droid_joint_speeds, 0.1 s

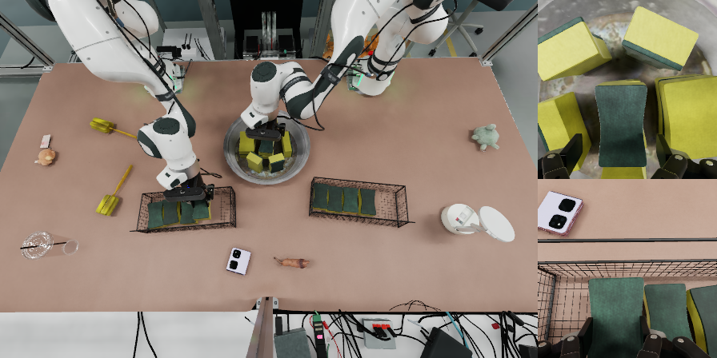R joints 19 27 4 -116 -35 164 50, 629 -247 95, 42 3 -91, 8 -100 0, 51. L joints -37 27 -22 -110 16 136 -59, 344 8 101, 0 0 -100, -15 -99 0, 78. Camera 829 25 931, -34 -1 -94, 0 100 -1

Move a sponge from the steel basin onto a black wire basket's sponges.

[0.08, 0.17, -0.14, 0.03, -0.07, 0.17, 0.09, 0.88, -0.02, 0.07, 0.03, -0.01, 0.04, 0.08, -0.03, 0.13]
